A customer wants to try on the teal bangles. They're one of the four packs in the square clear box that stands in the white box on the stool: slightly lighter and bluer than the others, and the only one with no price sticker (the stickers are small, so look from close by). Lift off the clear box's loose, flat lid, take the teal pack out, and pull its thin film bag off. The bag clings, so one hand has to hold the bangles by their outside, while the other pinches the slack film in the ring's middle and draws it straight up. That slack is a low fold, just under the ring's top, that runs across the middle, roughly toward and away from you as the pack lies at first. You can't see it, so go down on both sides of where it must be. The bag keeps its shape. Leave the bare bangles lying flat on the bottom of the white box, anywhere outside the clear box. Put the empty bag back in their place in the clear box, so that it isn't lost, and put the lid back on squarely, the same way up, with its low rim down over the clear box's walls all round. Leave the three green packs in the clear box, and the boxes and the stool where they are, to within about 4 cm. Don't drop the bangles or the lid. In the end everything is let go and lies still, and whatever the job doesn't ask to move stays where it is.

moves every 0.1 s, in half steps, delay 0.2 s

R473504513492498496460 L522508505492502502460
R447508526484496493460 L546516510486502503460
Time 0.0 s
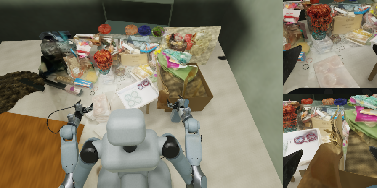C559 R561780412469529591594498533102e585785258 L391779404516527595599500483102e394788247

R425498531482492493460e613442575 L563510513486504503460e445478522
R451496520490494496460e604424545 L544504506492504502460e444464505
R453510514488494489463 L542512504490506504464
R443514521482496491475 L548520508484504505477
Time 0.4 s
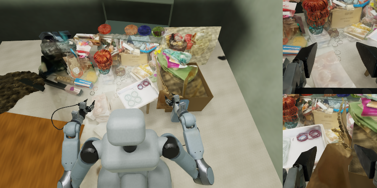C559 R553780417469539587594498534055e598780269 L398781406516535592598500483053e387786251

R427506527482492491490e602394627 L562518509482506505491e382408545
R455504516490494494500e564418581 L542514502488504503500e421426528
R461506518488496491500 L540516502490504504500
R447512526482496491500 L550520506486504503500
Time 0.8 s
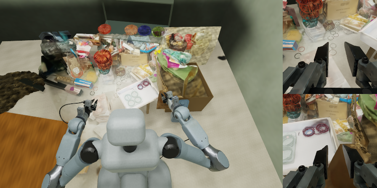C559 R542782421469549581593497537025e615763287 L407784408517544588598501481024e370773257

R436504533482494489500e520446643 L562516511484506505500e422434591
R465500522490496494500e504476582 L538508506490504506500e443438562
R455498526490496494500e494480594 L538508506490504504500
R445506530484496491500 L550516508486504503500
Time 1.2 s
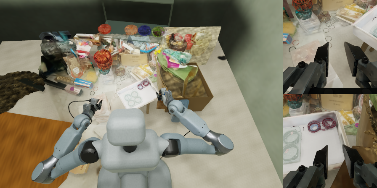C559 R532785425469560574592498540025e622750308 L416787409517553583598501479024e358762270

R430506535480494489500e480440643 L557514513486504505500e442386626
R455502528488496491500e485442601 L534508508492502504500e456390584
R453508530487496487500e475442605 L524512507490502508500
R447516530485496487500 L544518508484504503500
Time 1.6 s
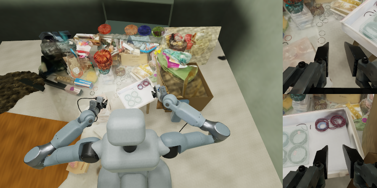C559 R522787429469568567591499542025e619745326 L426789411518560578597501477024e349751288

R439520529482494489500 L563510517486506501500e519552603
R445530526482496491500e452448594 L559508519486504503500e511502615
R453536524482496489500 L555512516486504505500
R457540516482496489500 L551510516488504505500
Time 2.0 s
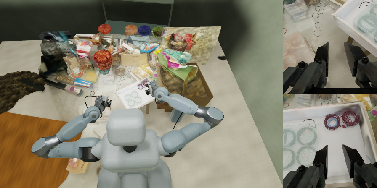C559 R510791433472578556589498546025e612736347 L434794411517570569597501475024e351756304

R473524513490498494500 L534508512492502504500e513488565
R484524509492500496500 L526504511492502502500
R484528503490500496500e473468529 L524508507492502502500
R482528501490498496500e473460529 L524506509494502502500
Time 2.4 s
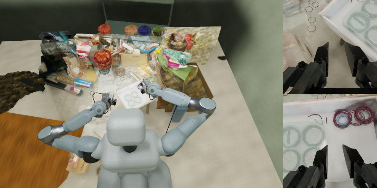C559 R502798435475585547588499548025e603729360 L443796414516576563596501473024e354755322

R490520506494498496500 L520508505494500502500e508478540
R492518504496500496500 L516506505494500502500e504468536
R492516500494500498500e481468515 L512504505
R492514500e481458515 L510504504498500502500
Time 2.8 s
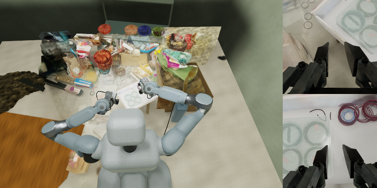C559 R499803435477588542587499549025e598724365 L448797415516579559596500473024e357755330

R498508506498500496500 L512504503496500502500e503474524
R494510502496498496500 L512504503e501464524
R492512502 L508502506498502502500
R498508502e488470507 L506504502
